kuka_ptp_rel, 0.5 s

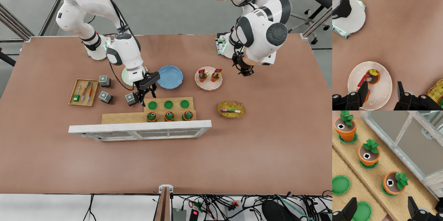R joints 77 18 -36 -128 -14 175 5, 506 -82 190, 51 23 -83, 73 -62 28, 85. L joints 64 -64 -69 -137 -44 83 -96, 328 420 242, -29 11 -95, 83 53 -19, 54. Camera 823 26 935, -33 -2 -94, 0 100 -2

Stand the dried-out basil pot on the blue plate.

R: PTP_REL {A1 -4.19, A2 5.60, A3 6.81, A4 8.97, A5 8.48, A6 -2.78, A7 6.27}
R: GRIP(84.9)
L: GRIP(54.1)
